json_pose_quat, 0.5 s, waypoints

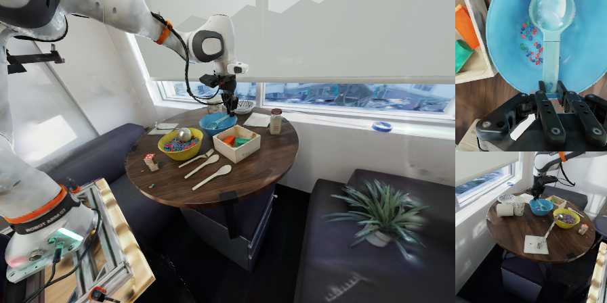R 686 -99 81, -1 -2 -100, 34 94 -3, 22. Camera 215 -587 373, 52 60 -60, 70 -71 -10
{"arm": {"position": [0.686, -0.099, 0.081], "rotation": [0.001, -0.172, -0.985, 0.013], "gripper": 0.022}}

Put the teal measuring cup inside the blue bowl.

{"arm": {"position": [0.685, -0.097, 0.081], "rotation": [0.001, -0.167, -0.986, 0.000], "gripper": 0.000}}
